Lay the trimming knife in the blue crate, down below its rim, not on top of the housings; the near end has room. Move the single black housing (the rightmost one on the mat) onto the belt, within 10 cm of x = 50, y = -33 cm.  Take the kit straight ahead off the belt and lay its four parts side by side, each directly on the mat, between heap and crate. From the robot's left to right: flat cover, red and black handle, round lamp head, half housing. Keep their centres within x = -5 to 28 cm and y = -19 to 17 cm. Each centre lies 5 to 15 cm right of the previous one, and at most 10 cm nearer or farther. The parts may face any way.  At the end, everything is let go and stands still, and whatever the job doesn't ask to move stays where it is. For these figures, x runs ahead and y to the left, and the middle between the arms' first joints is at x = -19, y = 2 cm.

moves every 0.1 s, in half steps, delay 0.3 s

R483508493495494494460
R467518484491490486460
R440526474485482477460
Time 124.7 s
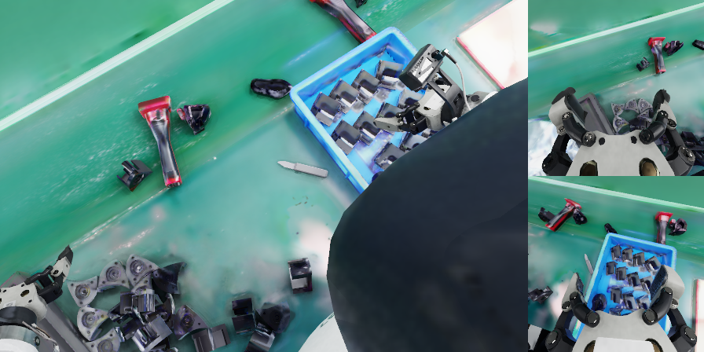C573 R552693346435557551562501578121e635670250 L401690272476558578595498531121e470682173

R423534467481476469460
R407542462480470463470
R397552458479466458485
R398562461482468457500e412498656
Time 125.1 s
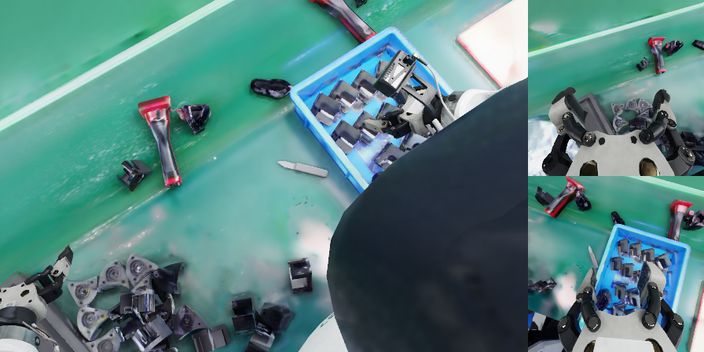C573 R544699341440570539555501583069e634671261 L401690272476558578595498531121e470682173

R402570468487470461500e390504625
R420584477492476467500
R430590481494480474500
R453592486495488484500e440506528
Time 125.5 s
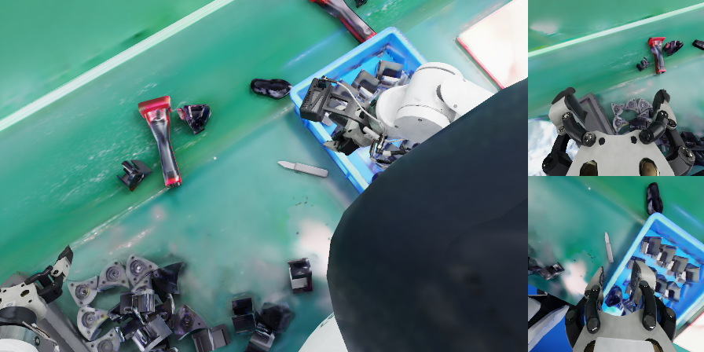C573 R525712332458590515537501593047e621672289 L401690272476558578595498531121e470682173

R470586493496494492500e469496519
R490574503
R494562501
R497544500
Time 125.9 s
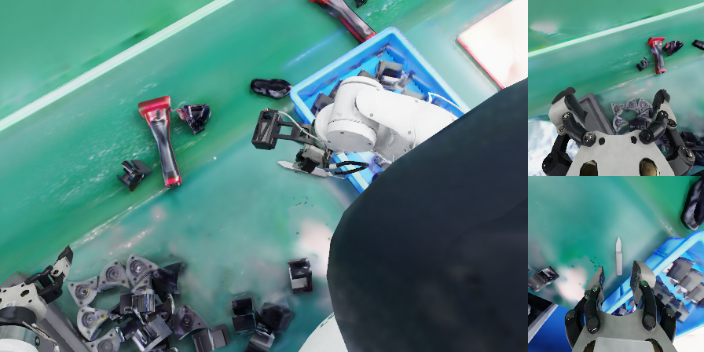C573 R513732328472596507525500597047e604675298 L401690272476558578595498531121e470682173

R500534497
R500518497e500494510
R500506497e502492511
R502500504
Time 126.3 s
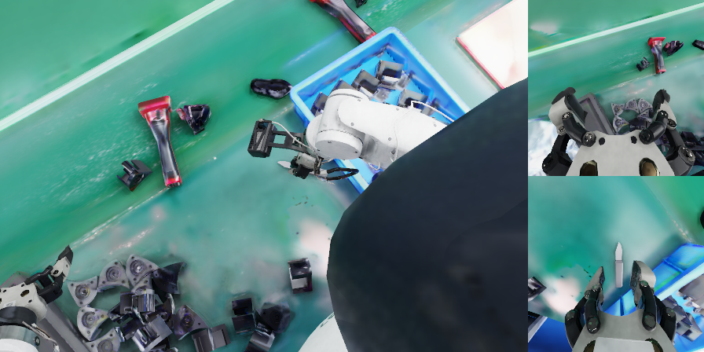C573 R512742329473596507525500597047e602676298 L401690272476558578595498531121e470682173

hold
hold
hold
hold
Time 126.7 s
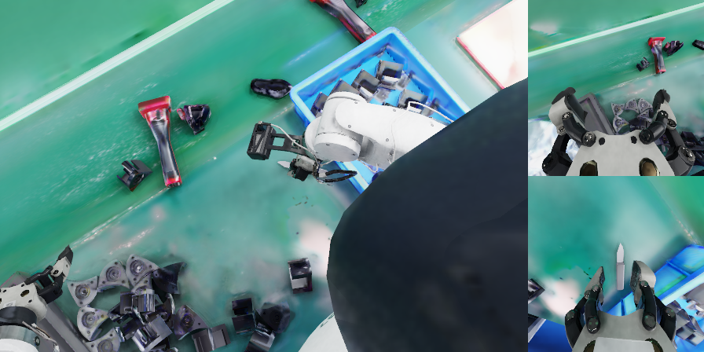C573 R512743328473596506525501597047e602675299 L401690272476558578595498531121e470682173

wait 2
R508504481498502489540
R517510463495502476540
R517514446491500471540
R517514446492502470540
R513510458494502478529e472488524
R506506467496500485514e483476534
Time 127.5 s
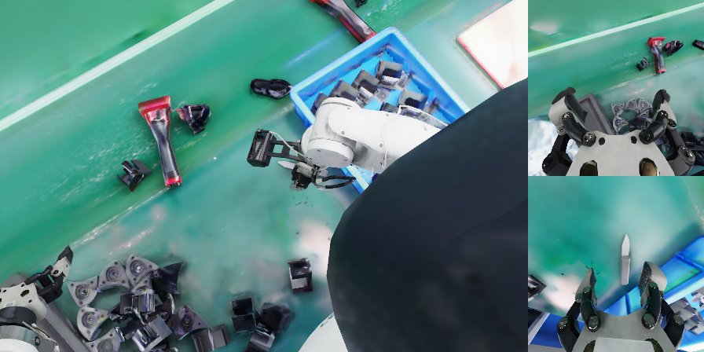C573 R516745322487599504527500596091e599675300 L401690272476558578595498531121e470682173

R507502493500498490500
hold
hold
hold
